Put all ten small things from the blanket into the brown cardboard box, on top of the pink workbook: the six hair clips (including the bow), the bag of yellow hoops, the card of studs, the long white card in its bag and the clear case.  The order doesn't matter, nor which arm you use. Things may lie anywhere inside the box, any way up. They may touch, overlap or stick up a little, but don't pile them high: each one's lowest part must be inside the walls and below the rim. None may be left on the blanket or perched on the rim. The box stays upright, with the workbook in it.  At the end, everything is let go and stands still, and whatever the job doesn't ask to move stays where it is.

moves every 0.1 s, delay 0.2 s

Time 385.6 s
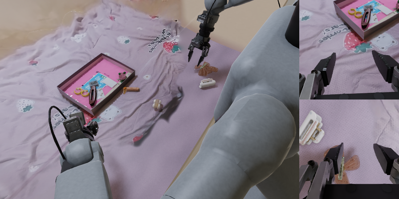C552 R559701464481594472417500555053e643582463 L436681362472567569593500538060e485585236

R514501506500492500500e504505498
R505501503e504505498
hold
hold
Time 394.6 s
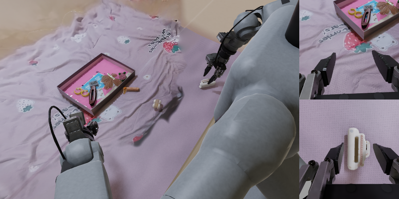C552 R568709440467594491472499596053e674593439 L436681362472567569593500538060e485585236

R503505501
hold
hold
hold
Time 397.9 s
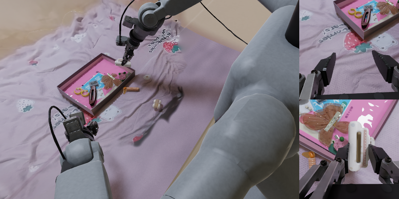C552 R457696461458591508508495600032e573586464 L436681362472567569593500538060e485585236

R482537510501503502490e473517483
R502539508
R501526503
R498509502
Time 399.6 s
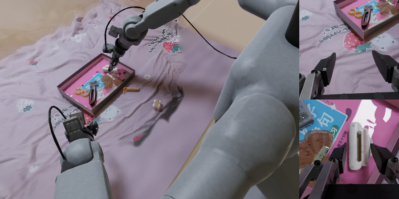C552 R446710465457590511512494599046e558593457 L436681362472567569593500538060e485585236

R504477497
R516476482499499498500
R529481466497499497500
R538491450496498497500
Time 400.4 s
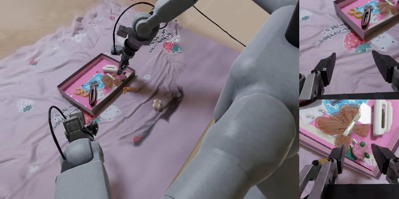C552 R464701444462592506509497600046e567582462 L436681362472567569593500538060e485585236

R524504477497498496500
R513503489
R506502497
R503502500
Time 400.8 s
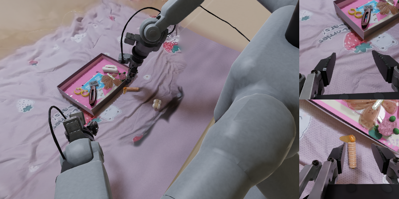C552 R472701434466594502506500600046e569579463 L436681362472567569593500538060e485585236

R503502500
R503502500
R502501500
hold
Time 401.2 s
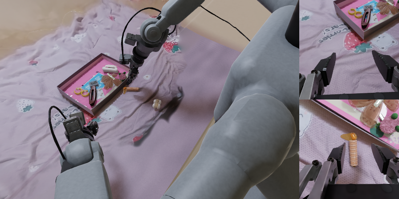C552 R473702434466594502506500600046e569579463 L436681362472567569593500538060e485585236

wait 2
R503509496500498500492
R505519493500496500492
R507527493500497499495
R505528497
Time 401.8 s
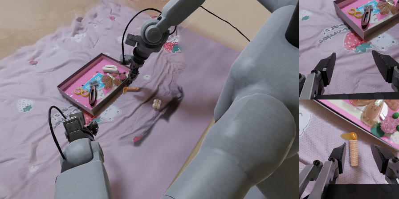C552 R473705433466594501503500600040e569581463 L436681362472567569593500538060e485585236

R502521499
R501515500e492502496
R499507501e494497497
R499502503
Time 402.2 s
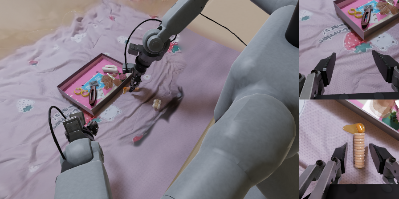C552 R475714431466594501503500600039e566585462 L436681362472567569593500538060e485585236

R499499503
hold
hold
hold
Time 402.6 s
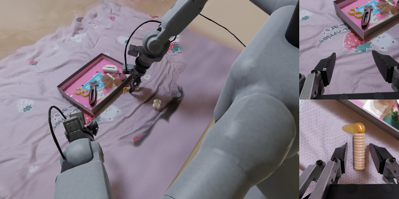C552 R475714432466594501503500600039e565584461 L436681362472567569593500538060e485585236

hold
R500501500500500500469
R500502500500500500469
R500502501500500500479
R500502500500500500491
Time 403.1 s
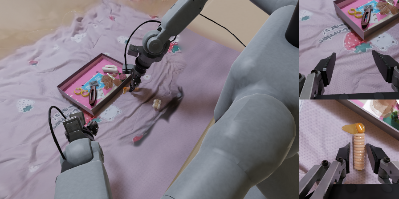C552 R475714432466594501503500600018e565584461 L436681362472567569593500538060e485585236

R500501500500500500491
R500501500500500500491
R500490500
R500478500
R497459500500500502490
R495448500
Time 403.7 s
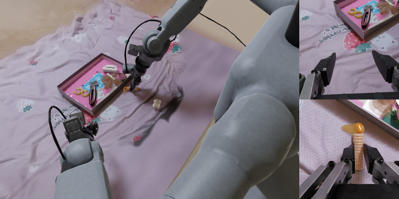C552 R475711432467594501503500600018e566581461 L436681362472567569593500538060e485585236

R473461511502501504490
R451478522504502506490
R443491530504503506490
R441494534504503506490
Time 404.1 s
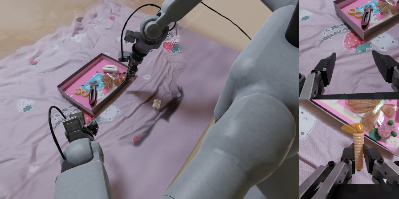C552 R466697436463593504504497600018e566576461 L436681362472567569593500538060e485585236

R441497535505503507490
R440498534505504507490
R445509532504504506490
R448518531504504506490
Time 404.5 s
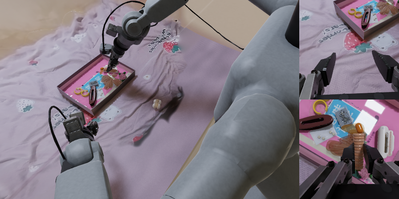C552 R442696449455589511508492599018e555582454 L436681362472567569593500538060e485585236

R467530523503504505490
R484537515503503503490
R496532507e496531493
R499522502e500524497
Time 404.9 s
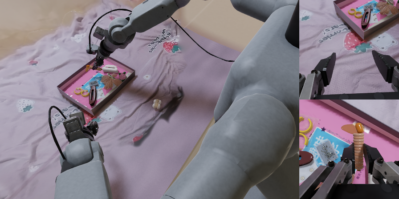C552 R427706458449584517513488598018e546593447 L436681362472567569593500538060e485585236

R498508501
hold
R498498498
R498498498
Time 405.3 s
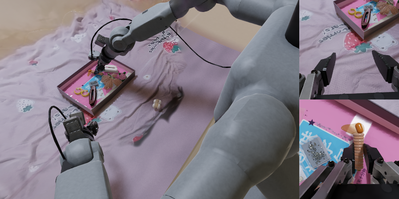C552 R427712459450585518514487598018e545601445 L436681362472567569593500538060e485585236

R498498498
R499499499
hold
hold
R500499500500500501538
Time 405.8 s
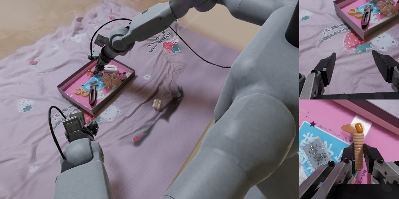C552 R427712459450584518514487598018e545601445 L436681362472567569593500538060e485585236

R500499500500500501538
R501500501500500500530
R500499501500500500511
R502488499
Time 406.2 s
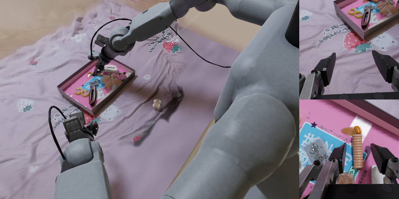C552 R427711458449584518513487598053e545600446 L436681362472567569593500538060e485585236

R504477498
R518475487498500499500
R533480476497500498500
R546490465497499497500e533487527
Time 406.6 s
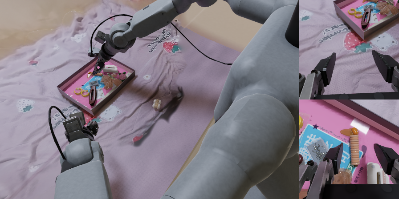C552 R430704458449584518515487598054e549595450 L436681362472567569593500538060e485585236

R551495457497499497500e534493525
R555500453496499496500
R554500454495499496500
R554500458495499496500
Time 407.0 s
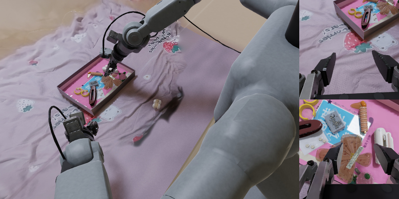C552 R450701445454587517515490598054e561590459 L436681362472567569593500538060e485585236

R555500459496500496500
R556501459496500496500e527506512
R557502458496499496500e528510512
R556502459496500496500
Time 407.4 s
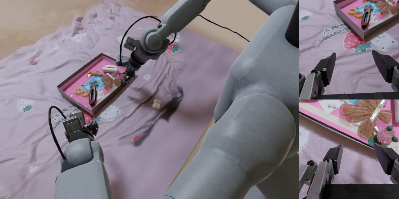C552 R472701431459590513516493598054e572589464 L436681362472567569593500538060e485585236

R556501457496500496500
R551501463496500497500
R547502467496500496500e520514505
R535502476497500496500e516514504
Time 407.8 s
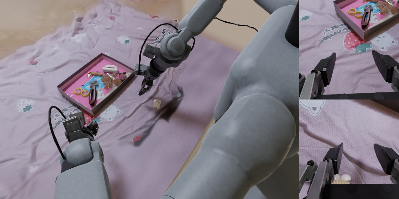C552 R493701416463592509517497598054e580592467 L436681362472567569593500538060e485585236

R525501479496500497500
R513500490
R505500496
R502500498
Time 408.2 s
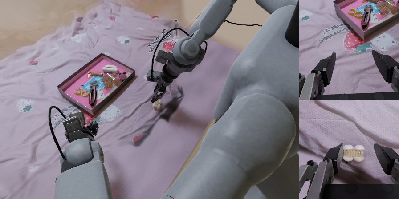C552 R503702409467594506517500599054e585595468 L436681362472567569593500538060e485585236

R502500499
hold
hold
hold
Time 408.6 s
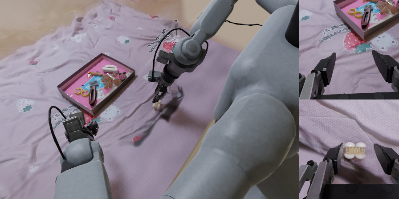C552 R504702409467594506517500598054e585596468 L436681362472567569593500538060e485585236

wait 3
R503509497500501500509
R506518495500503500509
R507524495500502499507
R504525498
R502519501
R501514501e500512498
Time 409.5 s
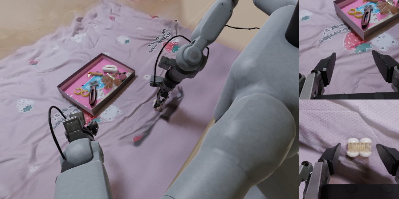C552 R505709407467594506520501598063e584600468 L436681362472567569593500538060e485585236

R499507501e501509499
R499502501
R498499503
R499500503
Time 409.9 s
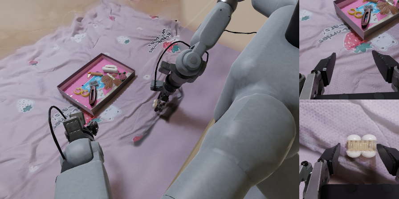C552 R506713406467594506520501598063e583603467 L436681362472567569593500538060e485585236

R499500502
R499500502
R499500502
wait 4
R500501500500501500468
R500501500500501500468
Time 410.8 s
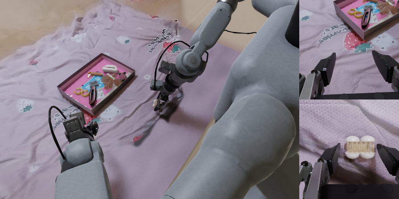C552 R506713407467594506520500598063e583603467 L436681362472567569593500538060e485585236

R500501499500500500478
R500501499500500500491
R500501499500500500491
R500501499500500500491
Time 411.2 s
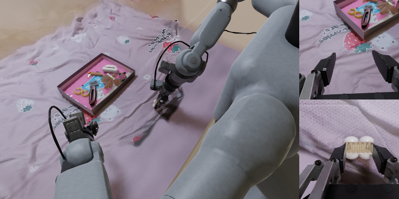C552 R506713407467594507521500598042e584602467 L436681362472567569593500538060e485585236

R500487500
R500474500
R485459510501503503490
R474454519501505504490
R458465533502506505490e505492502
R448479544502507505490e499502500
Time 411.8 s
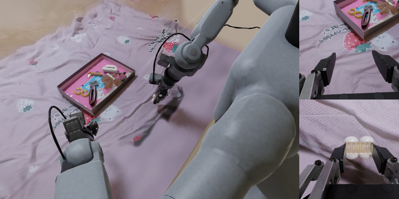C552 R502700411466594509524500597042e584599468 L436681362472567569593500538060e485585236

R445492550502509504490
R444496550502510505490
R444498549502510505490
R445499551503510505490e481514492
